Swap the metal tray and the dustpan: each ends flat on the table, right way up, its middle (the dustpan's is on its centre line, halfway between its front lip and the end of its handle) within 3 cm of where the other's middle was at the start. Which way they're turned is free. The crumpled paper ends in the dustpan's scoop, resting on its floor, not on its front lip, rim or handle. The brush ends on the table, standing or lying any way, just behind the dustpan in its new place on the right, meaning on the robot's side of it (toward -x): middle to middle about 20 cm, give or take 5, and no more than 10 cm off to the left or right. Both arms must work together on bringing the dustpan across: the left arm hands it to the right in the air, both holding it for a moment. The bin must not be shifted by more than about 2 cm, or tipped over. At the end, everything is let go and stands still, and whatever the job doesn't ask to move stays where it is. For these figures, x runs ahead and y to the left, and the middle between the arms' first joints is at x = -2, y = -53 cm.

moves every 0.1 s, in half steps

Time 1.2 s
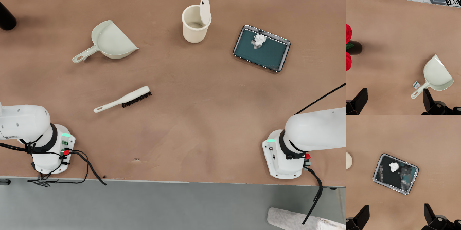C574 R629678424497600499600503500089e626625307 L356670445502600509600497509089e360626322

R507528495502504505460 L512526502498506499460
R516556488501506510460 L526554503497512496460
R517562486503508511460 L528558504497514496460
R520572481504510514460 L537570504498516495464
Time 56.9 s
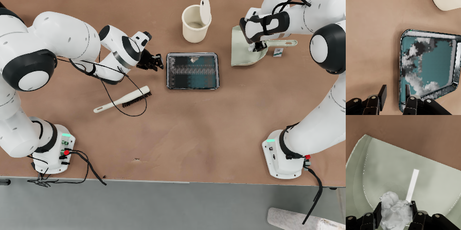C574 R600785420502600498471503596049e611637337 L483780387554584500584446502034e401639330

R492512523505508503490 L514508512
R493512521504508502490 L513510509
R494512519504506502490 L512510507
R495510513 L509508505
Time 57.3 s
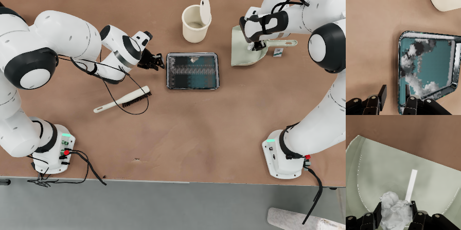C574 R599786422501600499474501596049e610638338 L484781388555583501583445501034e401640331

R498506508 L505504503
hold
hold
R498496499
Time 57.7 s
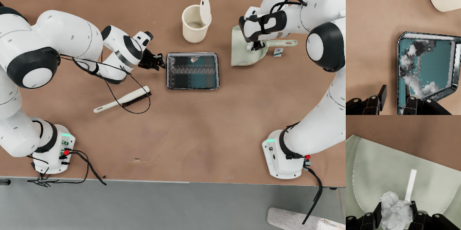C574 R599787423500600500475500597049e610639339 L485781388556583501583444501034e402641332

R499496497
R499496497
R499498497
R499498497
R499498497
R499498497
R499498497
R499498497
R499498497
R502498496
R502498496
R502498496
R502498496
R502498496
R502498496
R502498496
R501498498
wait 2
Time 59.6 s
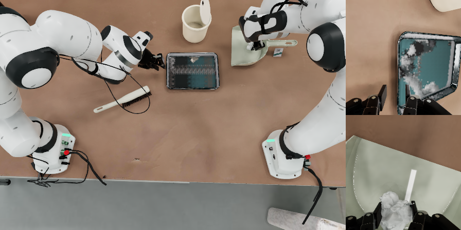C574 R599786423500600500475500597049e610639339 L484781388556583501583444501034e401640331

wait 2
R501506498 L504506500
R500512500 L509510500
R500514500 L511512501
R499518502 L515516502498502499500
R500524504 L518522501
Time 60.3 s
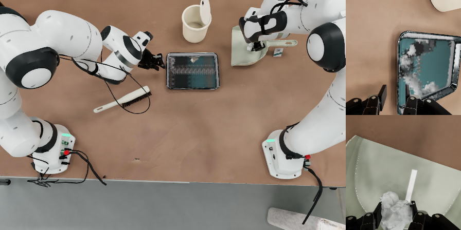C574 R599787422500600499475501597049e610639339 L484781388556583501583444502034e402640331

R499526506 L520524502
R498528508 L523528504
R498528508 L527530506
R497528510 L528530507
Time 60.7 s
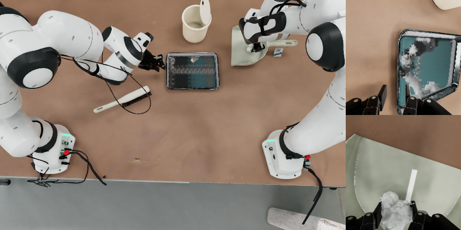C574 R599788421501600500475501597049e610639340 L485783387556583500583444502034e402641332

R497524510 L528532507
R497520510 L528534507
R496518511 L527532508
R496516511 L527532508
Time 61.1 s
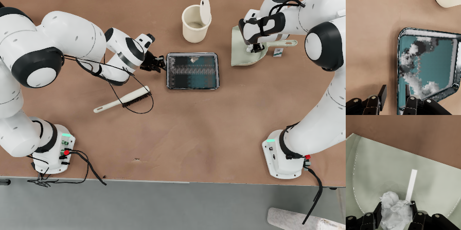C574 R599790421501600500475500597049e609640340 L487785387556583500583444502034e404643333

R497514510 L529534509
R497510510 L526532510
R500506509 L526534510
R501502507 L526534510
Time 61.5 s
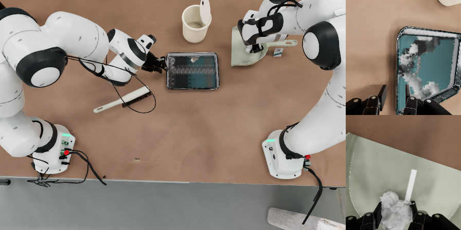C574 R598791422501600500475500597049e609641342 L488787387556583499583444502034e405644334

R502498505 L526532510
L526534510
L526534510
L526534510
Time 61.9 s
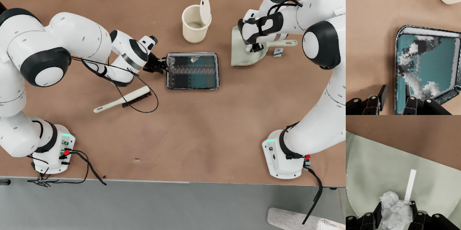C574 R599791423500600500474500597049e609641342 L490789387556583499583444502034e407646335

R500498496 L522530510
R500498496 L519526511
R500498496 L517522511
R500498496 L515520510
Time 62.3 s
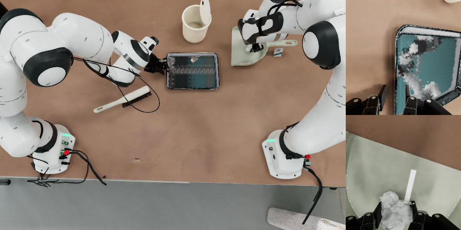C574 R599791423500600500474500597049e609641342 L491790387556583499583444502034e408647336

R500498496 L515518510
R500498496 L513518509
R500498496 L511518509
R500498496 L508514507
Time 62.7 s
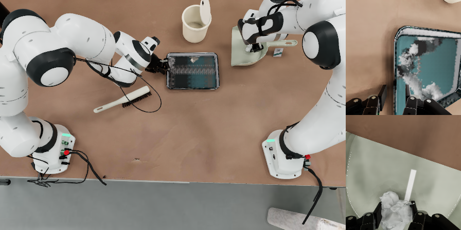C574 R599791423500600500474500597049e609641342 L492791388556583500583444501034e409648336

R500498496 L504508505
R500498496 L501504503
R500498496 L498504499
R500498496 L496504498
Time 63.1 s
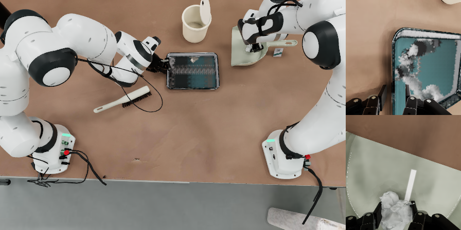C574 R599791423500600500474500597049e609641342 L493792388556583500583444501034e410649337

R500500500 L500500500
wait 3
R500500500500500500521 L498502499500500500466
R500498500500500500521 L497504501500500500466
R500496500500500500521 L496506500500500500468
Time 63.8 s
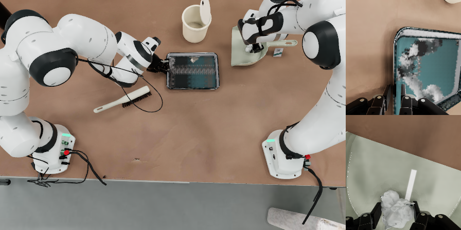C574 R599791423500600500474500597060e609641342 L493793388556583500583444501016e410649337

R500494500500500500514 L497504501502500501479
R500482500500500500505 L498498504503500499489
R499470502 L498498504503500499494
R496438498 L500462504502500496494
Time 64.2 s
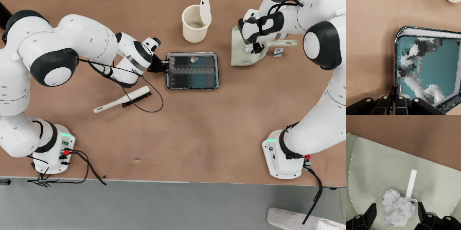C574 R598790423500600500474500597070e609640341 L492793388556583500583444501006e410649337

R495410497 L501428503502500492494
R473416478 L485404510500504491494
R454432463501498498500 L470382513500508488494
R440456447 L453376511497510489494
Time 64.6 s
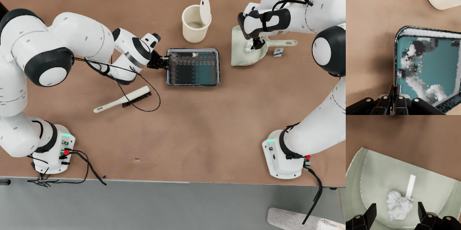C574 R593779421498600499473500596070e611635334 L492786391557582501582443498006e407646335

R432476437500498496500 L433382509494512490494
R428488435 L421390507493514492494
R429492438498498495500 L413400505492514493494
R430492441 L408414506492516493494
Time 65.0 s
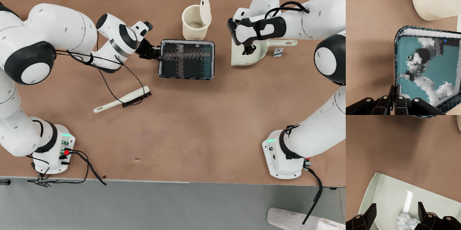C574 R581777412498600498471502596070e609633329 L483775397559581498580441492006e398639333

R430490445500498496500 L404426504491516495494
R429488447 L403434506491516495494
R428488449500498496500 L400446507493516496494
R427488450 L400456507493518496494
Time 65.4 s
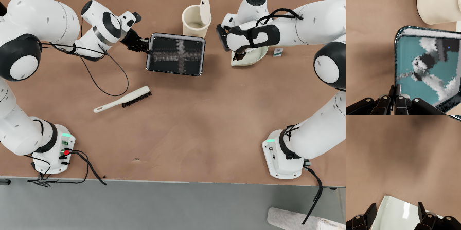C574 R568776404499600497469503595070e607632326 L470770402559581492580441487006e391635333

R426490452 L403462506494518494494
R425490454502500496500 L402466508494520494494
R424490456502498496500 L404468509494520494494
R425490458 L404468509497520494494
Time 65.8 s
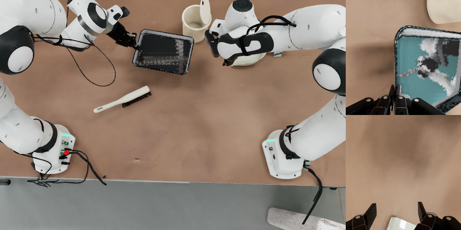C574 R555775396498600496467503594070e604632323 L455769408558581487579441482006e386635335

R423490462500498496500 L406466512497520494494
R420490467 L410466514497520494494
R418490471 L413464516495520493494
R414494473500500496500 L412466518495520493494
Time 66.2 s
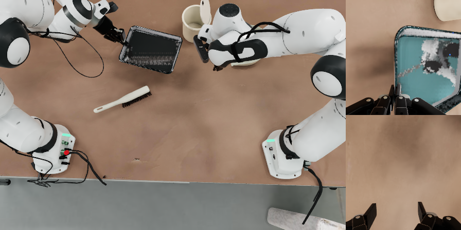C574 R543773389498600495465504594070e602632321 L442768412557580483577441475006e382635337

R413498472 L411470520495520493494
R411502476500500496500 L412476522494520494494
R410506478500498496500 L412482522494520494494
R409508479 L413484525494520494494
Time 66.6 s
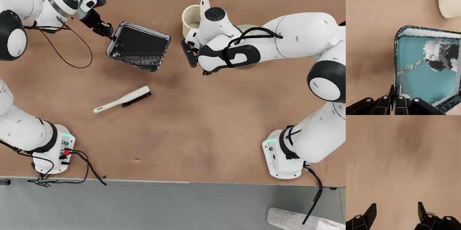C574 R530771383498600494463505593070e598633320 L428767418556580478574440469006e378636341

R408508481 L414486523494520494494
R405508482500500496500 L413486525494520494494
R403508481 L411484524493522496494
R405508482500500496500 L411484524493522496494
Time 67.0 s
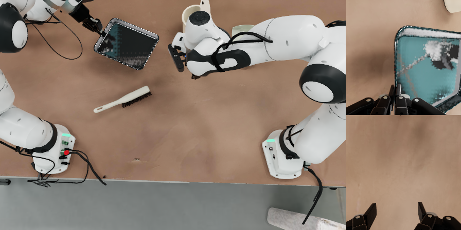C574 R517770377498600493462506592070e594635321 L415767424554580474571440463006e376639346

R402508483e453534527 L413490525493522496494e467526543
R402510483500498496500e452536528 L413496525493520496494e467532548
R403510485 L413502525492520493494
R403510485 L417512523494520494494
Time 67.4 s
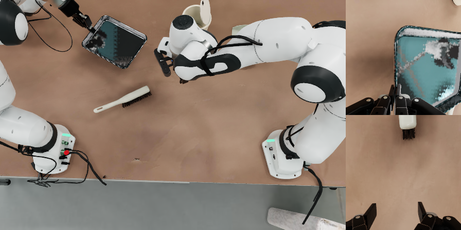C574 R503769371498600491460507591070e589638323 L401769430552580470568440457006e373643353

R402510487502500496500 L419522522493520496494
R401510484 L423528519494522499494
R400510483502500496500 L435530514494520499494
R398512482 L443530512496518500494
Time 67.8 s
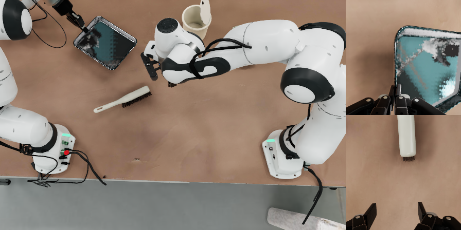C574 R490768366498600490458508591070e583642324 L390776434548581466565441452006e370650360

R400512483503500495500 L450530509496516500494
R397512484503498495500 L463520500496512500494
R397512484 L475514495494508499494
R395512483502500496500 L482506490495506497494
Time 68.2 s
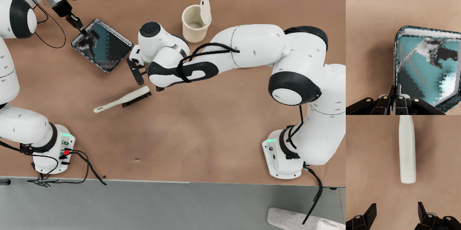C574 R477767360499599489456509590070e576647324 L386783436545582464563442448006e370655365

R395514483 L487502491495504497494
R395514483504500497500 L488498489495502497494
R398514482 L490498490
R422516493505500496500 L490492490
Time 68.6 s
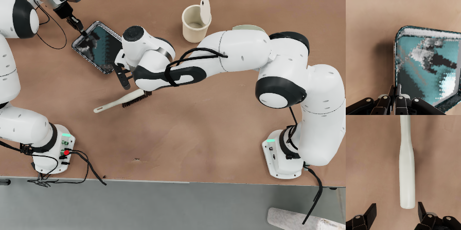C574 R464766355499599488455510589070e569654325 L386787436545582463563442448006e370657366

R429516495505502496500 L490488492
R436516499505502496500 L490484492
R438516500505502496500 L492482493
R443516500506502497500 L492482493
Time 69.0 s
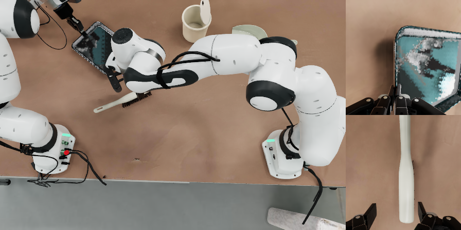C574 R456766352499599487454511588070e564660325 L386787436544582463563442448006e371658366

R449516502506502497500 L493482492
R455518503506502497500 L493482492
R461516504505504498500 L493482492
R468516508505504498500 L493482492
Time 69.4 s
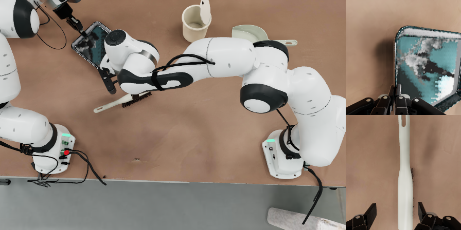C574 R452766350499599486453512588070e561664324 L385787436545582463563442449006e370658367

R476522507506504497500 L499482490
R480526507506504497500 L501484489
R480530507506504497500 L503488490
R483530506508504498500 L504490493
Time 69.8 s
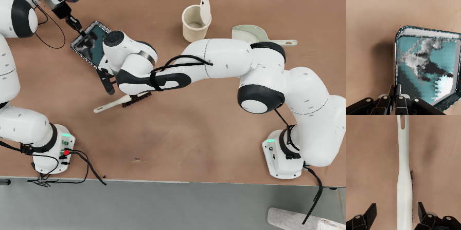C574 R450767350500599486453512587070e560666325 L385786436546580462562440449006e369658367

R484524509508504498500 L503494495
R485520510508504498500 L500496496
R484516512508504498500 L497498496
R487514511508504498500 L497500496
